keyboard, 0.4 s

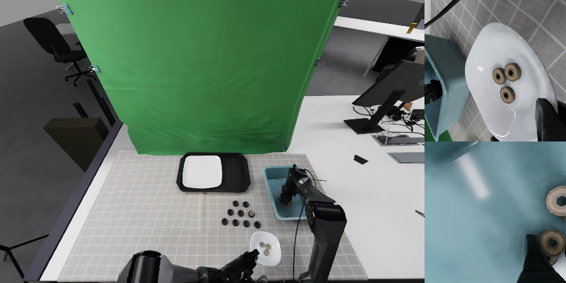R 375 901 439, 0 100 -2, -41 -2 -91, 29. L 157 840 155, 63 66 40, -55 75 -37, 3. Camera 923, -1 72 69, 100 2 0

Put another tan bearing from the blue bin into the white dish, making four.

R> f3 x1 L> x3
